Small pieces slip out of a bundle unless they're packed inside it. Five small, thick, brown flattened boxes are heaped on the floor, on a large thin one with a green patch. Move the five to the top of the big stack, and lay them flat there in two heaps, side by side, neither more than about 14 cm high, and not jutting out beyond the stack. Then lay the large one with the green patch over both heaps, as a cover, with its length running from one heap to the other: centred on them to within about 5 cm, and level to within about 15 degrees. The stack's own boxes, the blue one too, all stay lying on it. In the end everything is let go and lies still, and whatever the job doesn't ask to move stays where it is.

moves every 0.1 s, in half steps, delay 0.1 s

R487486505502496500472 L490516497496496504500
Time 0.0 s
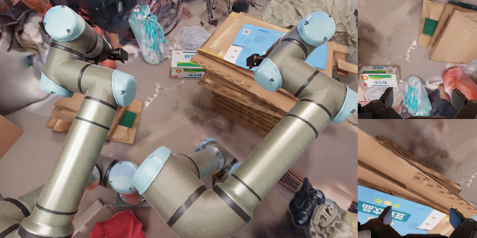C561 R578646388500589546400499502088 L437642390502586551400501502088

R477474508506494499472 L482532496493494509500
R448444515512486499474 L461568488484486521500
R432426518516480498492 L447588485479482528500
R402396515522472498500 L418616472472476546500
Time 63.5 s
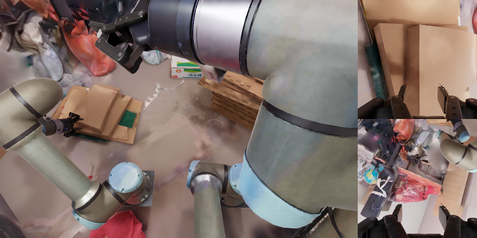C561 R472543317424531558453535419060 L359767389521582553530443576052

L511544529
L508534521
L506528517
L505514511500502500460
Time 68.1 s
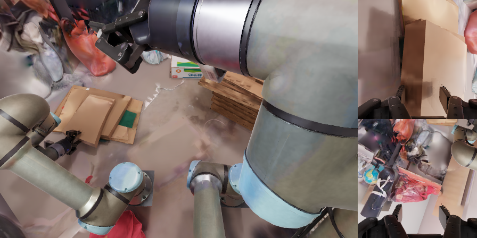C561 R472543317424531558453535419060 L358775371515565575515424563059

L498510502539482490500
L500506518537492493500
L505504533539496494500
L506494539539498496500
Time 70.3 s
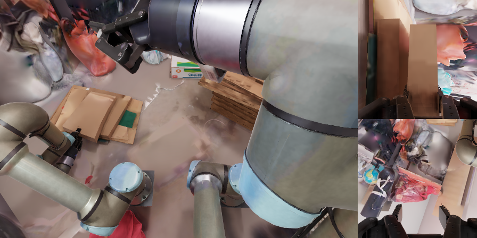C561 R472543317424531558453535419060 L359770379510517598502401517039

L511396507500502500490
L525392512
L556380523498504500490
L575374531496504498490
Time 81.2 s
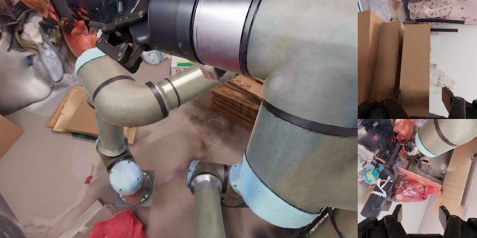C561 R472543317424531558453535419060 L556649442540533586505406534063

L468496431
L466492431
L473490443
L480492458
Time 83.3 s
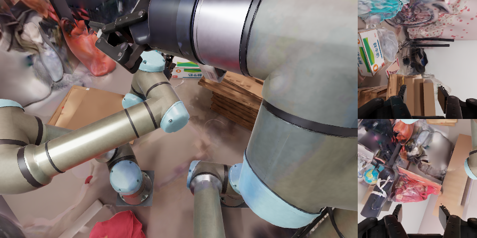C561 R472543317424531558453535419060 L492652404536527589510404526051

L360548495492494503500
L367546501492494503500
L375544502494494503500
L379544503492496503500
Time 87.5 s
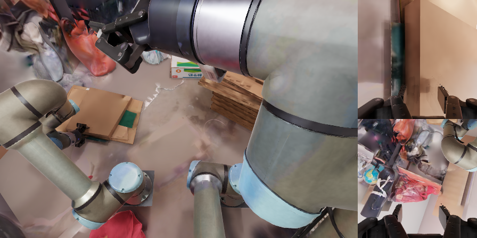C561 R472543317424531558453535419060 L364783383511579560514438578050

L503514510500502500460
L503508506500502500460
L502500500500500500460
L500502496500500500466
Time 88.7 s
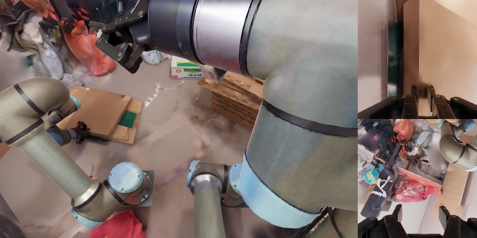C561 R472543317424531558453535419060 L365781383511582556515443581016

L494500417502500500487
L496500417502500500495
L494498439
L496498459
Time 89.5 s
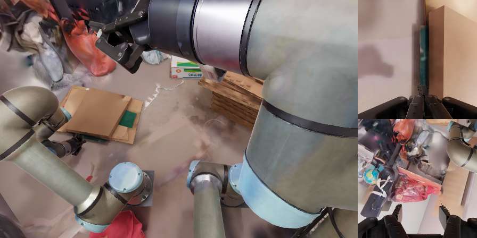C561 R472543317424531558453535419060 L363780366511582556516443580000

L503500510502500498514
L502498522504500498509
L502498538508500499523
L502498544510500499512
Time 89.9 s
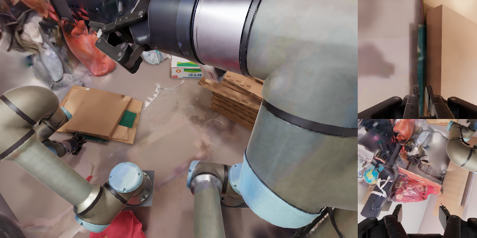C561 R472543317424531558453535419060 L363780368512581558515441579012

L503498549512500497529
L503498549512500497517
L504502547510500499526
L504508545508500499514
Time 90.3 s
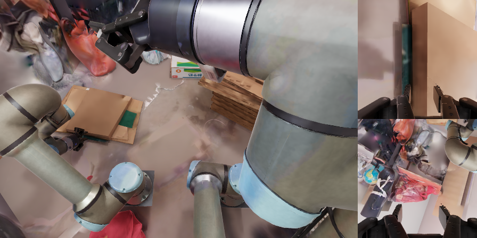C561 R472543317424531558453535419060 L364780377513576563514435575039

L502518538504500500511
L503524532
L504526524
L504524520
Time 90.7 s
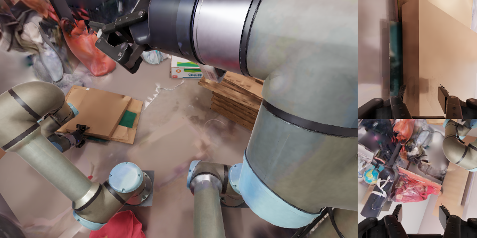C561 R472543317424531558453535419060 L364783383513575565514433573051

L503516512502500500460
L501508508502500500460
L500502502500500500460
L500502500500500500466
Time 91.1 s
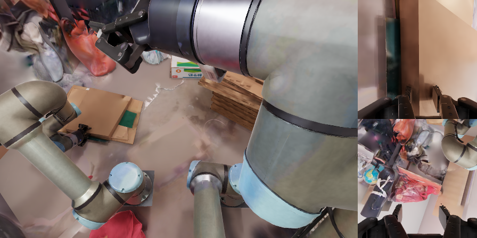C561 R472543317424531558453535419060 L365785386513574566514433573033

L498500498498500500470
L498500498498500500470
L498494498496500500470
L500486500494498501490
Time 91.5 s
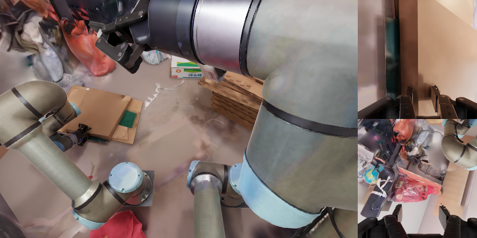C561 R472543317424531558453535419060 L365785386513574566514433573030

L499478492490500501490
L499472488490500501472
L494482461494500501473
L492490439500500502477
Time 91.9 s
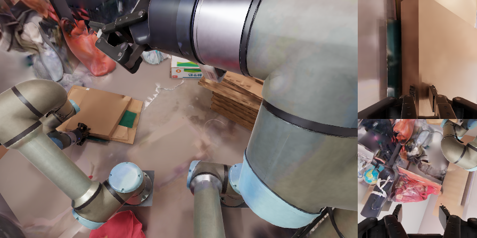C561 R472543317424531558453535419060 L365782383513578561514437577021

L491500421502500500482
L493500421502500500490
L496502437
L496502453
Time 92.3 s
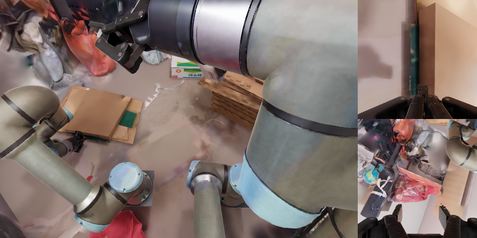C561 R472543317424531558453535419060 L363781370512578562514437576000

L498500480
L499500490
hold
hold
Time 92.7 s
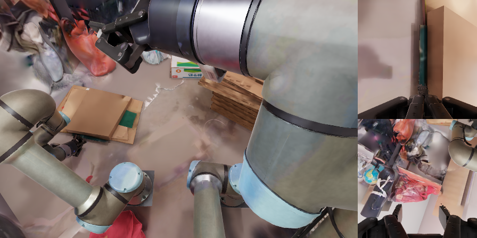C561 R472543317424531558453535419060 L363782366512578562514437576000

L501490506
L503478512498502500500
L505446533492502503500
L506422547485502505500
L513418580481502506500
L519432600482504504500
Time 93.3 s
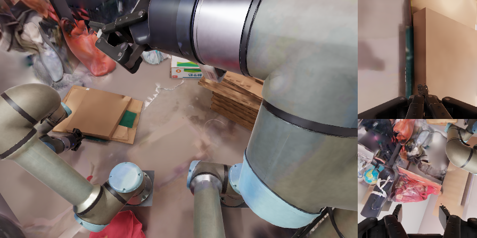C561 R472543317424531558453535419060 L364772372512582557516442580000

L526468625484504504500
L528494631485504505500
L531514638485502505500
L531516638486502503500
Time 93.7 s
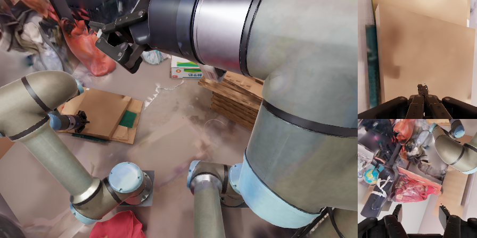C561 R472543317424531558453535419060 L369766394510587547519451585000

L533516638486502503500
L533516638486504503500
L533516638485504505500
L531516638485502505500
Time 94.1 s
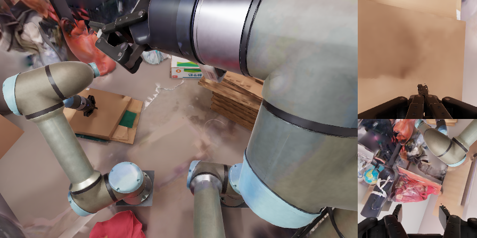C561 R472543317424531558453535419060 L375769420510592539522460589000

L531516636486502503500
L531516636486502503500
L532516634488502503500
L534516634487502505500
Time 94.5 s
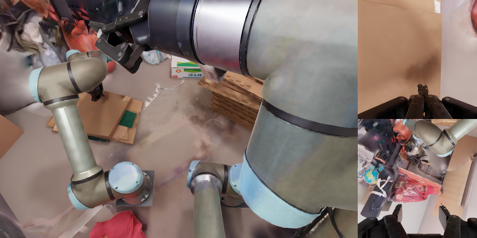C561 R472543317424531558453535419060 L380772445508595531524468592000

L527522613490502503500
L523528595490502503500
L513540555494502501500
L511546535
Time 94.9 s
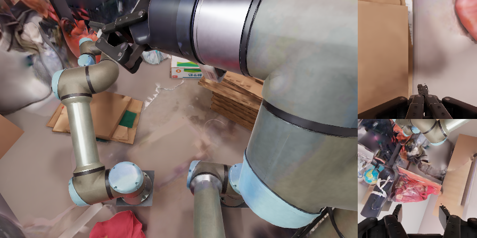C561 R472543317424531558453535419060 L385776465507597524525475593000

L503552510
L503552508
L498550496
L497548490
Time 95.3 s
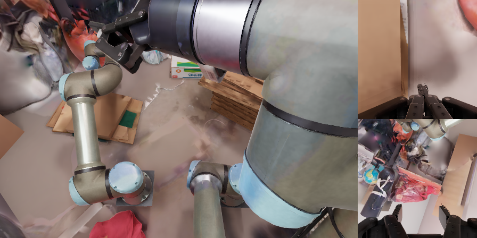C561 R472543317424531558453535419060 L386785467507597523526476594000

L493530467
L487516451
L484498440
L481496442
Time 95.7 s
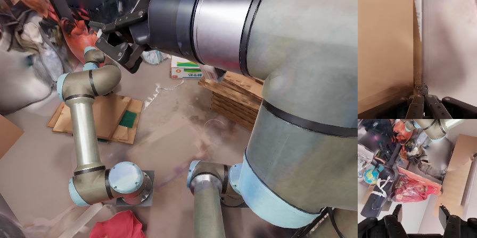C561 R472543317424531558453535419060 L384791461507597523526476594000

L481494442
L482494440
L483490442
L485486444
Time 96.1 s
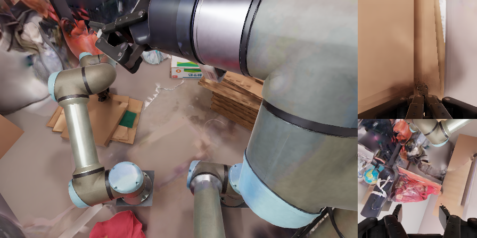C561 R472543317424531558453535419060 L381790450507597523526476594000

L488456461
L491428471
L491406471
L488406459504498498500
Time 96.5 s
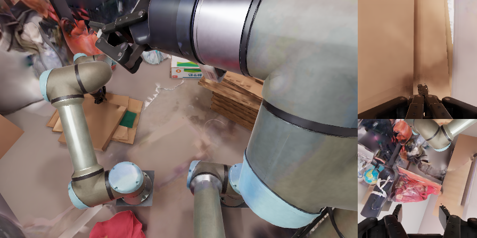C561 R472543317424531558453535419060 L379782442506597523526476594000

L479424426512496497514
L473444399520492496511
L468464374524492496520
L468470370526490496509
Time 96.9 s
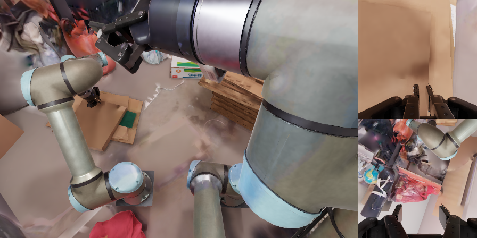C561 R472543317424531558453535419060 L375770427508595531522468592012

L466476368526492496519
L466476368528490497510
L464476368528492497520
L466476366526490496510
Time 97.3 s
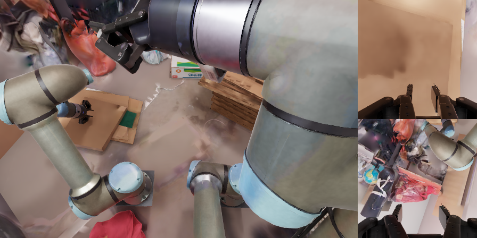C561 R472543317424531558453535419060 L370766403508588547516452586031

L466476366527492494520
L466476366527490494510
L464480366528492497520
L466482368528492497511
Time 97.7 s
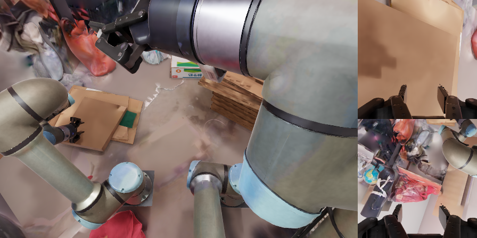C561 R472543317424531558453535419060 L363762378507578562509438578051

L473512385530494497513
L481540404530494497500
L489570431528498497500
L493578447526498496500
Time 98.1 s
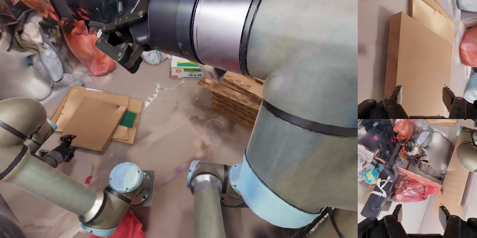C561 R472543317424531558453535419060 L359765357506565576505424565065

L497566470520500498500
L498546478514500499500
L499520492506500501500
L498508496
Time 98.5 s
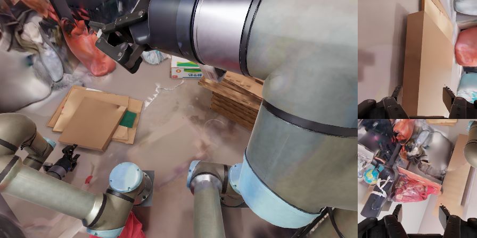C561 R472543317424531558453535419060 L358776351507555583504417555065

hold
hold
hold
L497508508504502500500
L496518516506502501500
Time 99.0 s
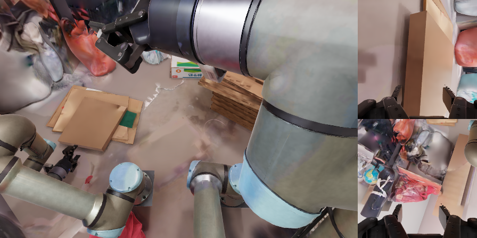C561 R472543317424531558453535419060 L358777351507555583504416555065

L499536532512502499500
L500548542516502498500
L502554546518502498500
L500550544516502498500
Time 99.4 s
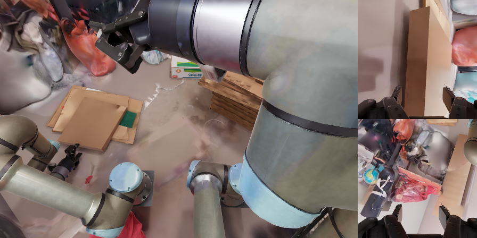C561 R472543317424531558453535419060 L358783357508548587504412548065

L502532542510500499500
L502518540
L506506541
L504502541
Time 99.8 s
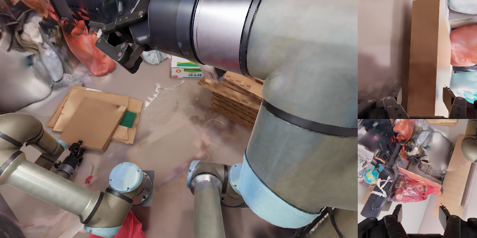C561 R472543317424531558453535419060 L358789365508543590503410543065

L503500536
L501500530
L500492516504500500500
L502486504508500499500
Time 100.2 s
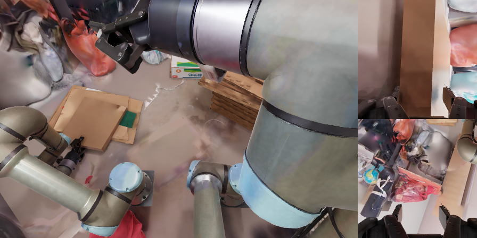C561 R472543317424531558453535419060 L359789371508543590503410542065

L501470494516500498494
L499460490522500498494
L499452488526500498491
L497452488526500498500
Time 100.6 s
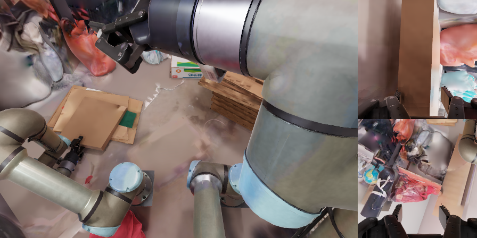C561 R472543317424531558453535419060 L359783370509533594502406533059

L499464492520500498495
L499474494514500497500
L500488498506500499460
L500494500504500500460
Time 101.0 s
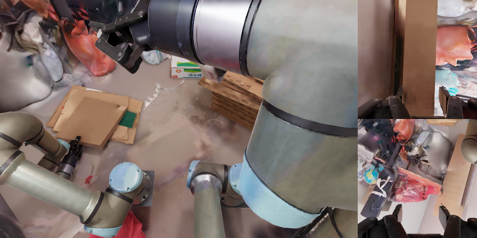C561 R472543317424531558453535419060 L358777369509521597501402521053

L500498502500500502460
L500498502500500500460
L500498500500500500460
L498500500502500500460
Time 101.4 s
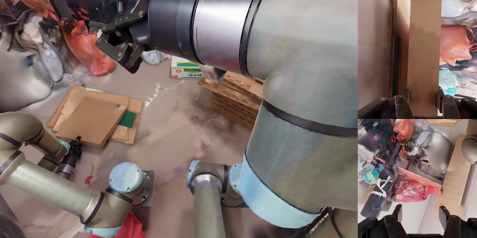C561 R472543317424531558453535419060 L358777369509521597501402521041

hold
hold
hold
hold
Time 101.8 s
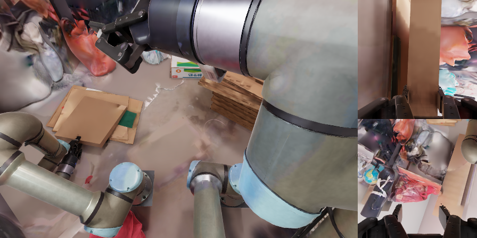C561 R472543317424531558453535419060 L358777369509520598502402520041

L502486502
L501470506
L503440514504500500490
L504420520
L504426518506500501490
L501444514
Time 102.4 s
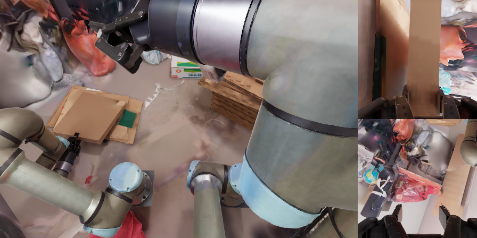C561 R472543317424531558453535419060 L359766371509518598501402518041

L499474506
L500486504
hold
hold
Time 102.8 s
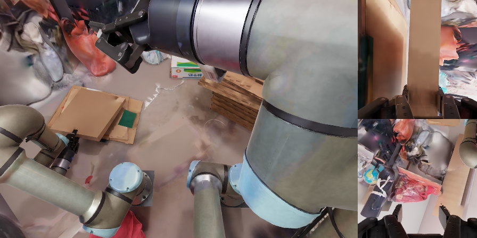C561 R472543317424531558453535419060 L359762372509517598501401517041

L500486500
L500474500
L510446505
L519428508500502500490
L546400520502504498490
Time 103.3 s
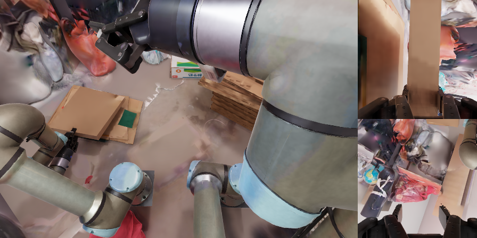C561 R472543317424531558453535419060 L360755372509517598501401517041

L563388530
L583374540502506498490
L583372540502506500490
L587370540502506500490
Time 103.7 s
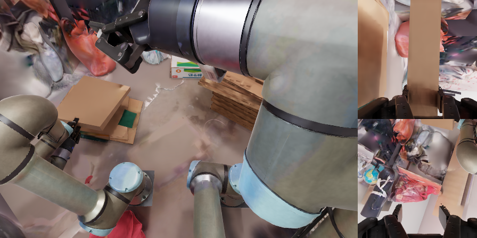C561 R472543317424531558453535419060 L372735378512516598501401516041

L587370540504506500490
L587368540502506498490
L587368540502506498490
L587368540502504498490
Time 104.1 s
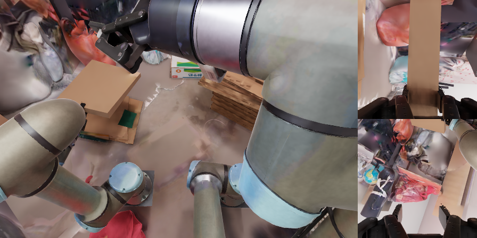C561 R472543317424531558453535419060 L388711385516514598501401514041

L587370540504506500490
L587370540504506500490
L585368540502506500490
L585366540502504498490
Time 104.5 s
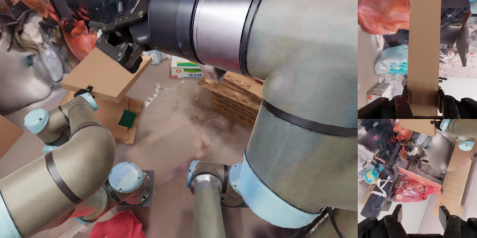C561 R472543317424531558453535419060 L404687393520513597501401513041

L585366540502506498490
L589370541504506498490
L591370541504506500490
L599376538
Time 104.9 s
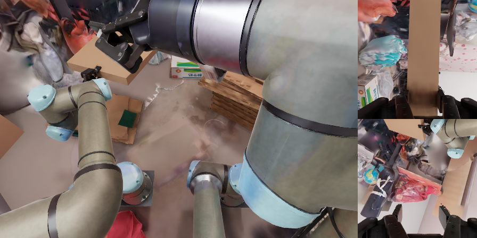C561 R472543317424531558453535419060 L420663400523511597500401511041

L603378536502504500490
L613390533502506498490
L620394531502506498490
L630408528502506498490
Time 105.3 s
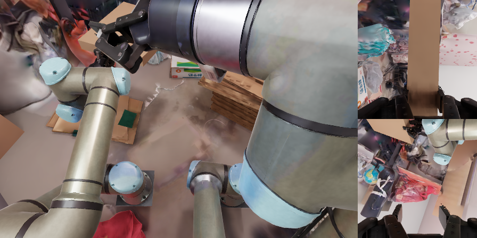C561 R472543317424531558453535419060 L439641407526510596501401510041

L634414525
L641428521502504500490
L645436518
L651450514502504500490
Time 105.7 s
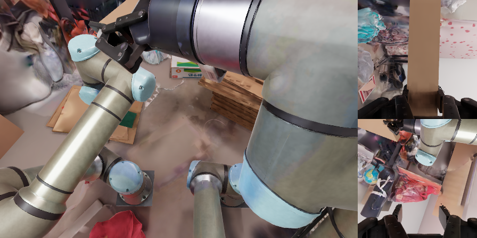C561 R472543317424531558453535419060 L464627411529509595501400509041

L657460513
L660472509500504500490
L662480507
L662490503
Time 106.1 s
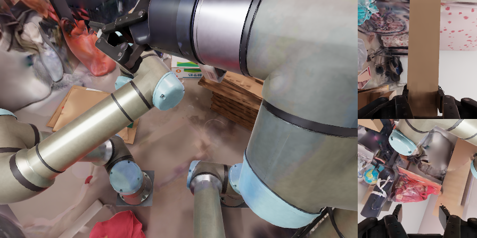C561 R472543317424531558453535419060 L493619413531508595501400509041

L663492501500502500490
L663494501
L663494501500504498490
L663496501
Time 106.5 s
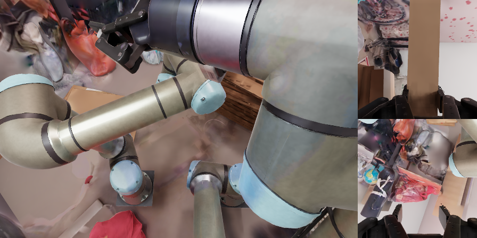C561 R472543317424531558453535419060 L523618413532509594501400509041

L663494501
L665494502
L665496502500502500490
L663498501
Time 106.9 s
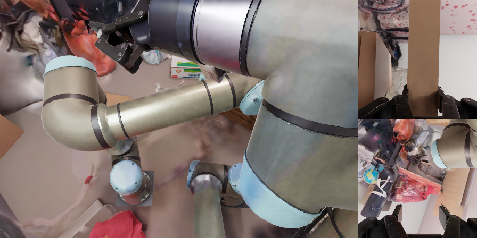C561 R472543317424531558453535419060 L552617414533508594500400509041

L661496501
L659500499500502500490
L653504498
L627520494
